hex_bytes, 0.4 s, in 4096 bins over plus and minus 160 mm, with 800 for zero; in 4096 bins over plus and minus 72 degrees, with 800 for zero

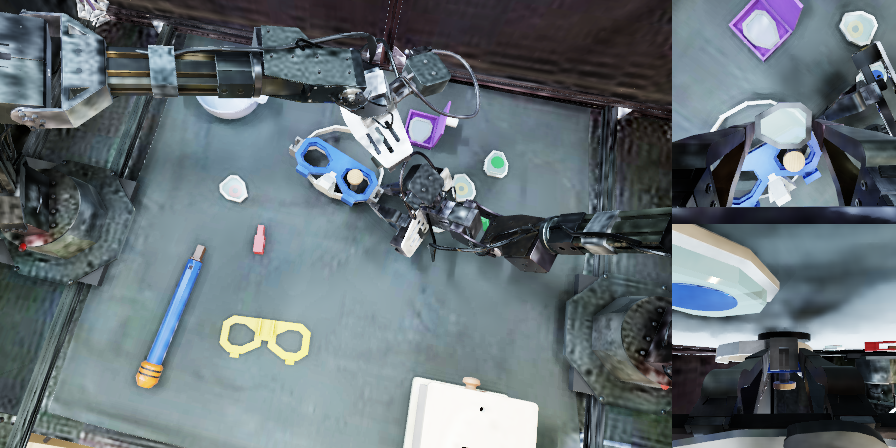R 81 698 239, -75 48 46, -52 0 -85, 26. L 73 619 303, 28 95 11, 48 -5 -87, 48. Camera 727, 1 96 27, 100 -1 0

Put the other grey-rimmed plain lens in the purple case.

72C7FB7AB80583580BFFFB1C6D8A207437F5B50EA8
